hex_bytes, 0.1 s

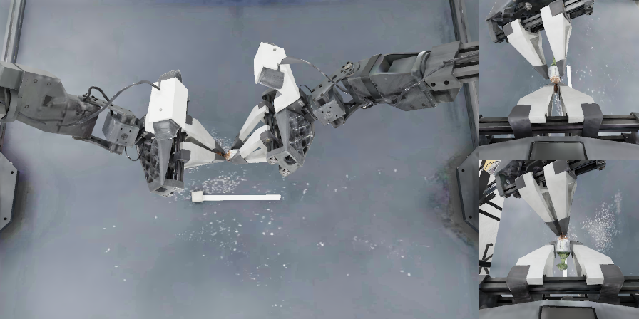R 1 688 223, -79 54 -30, -1 47 88, 20. L -49 687 218, 81 59 -7, -1 -11 -99, 5. Camera 788, -1 96 29, 100 1 0

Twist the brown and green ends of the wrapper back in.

80080180084E80F871C548047FC805830801830FFF
